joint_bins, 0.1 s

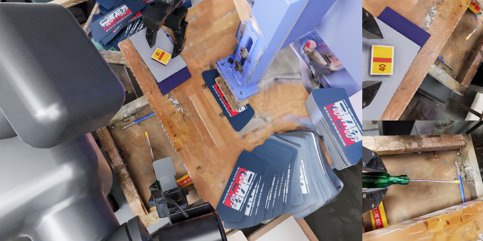R joints -6 -70 62 -146 -27 57 9, 109 -130 3, -2 39 -92, 97 -23 -12, 26. L joints -50 54 -70 -88 -8 -31 -83, 322 218 52, -34 -20 -92, -50 86 0, 69. Camera 135 -197 957, 13 21 -97, 85 -52 0

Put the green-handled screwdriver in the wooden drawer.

128 129 135 135 141 119 135 29 128 128 128 128 128 128 128 172
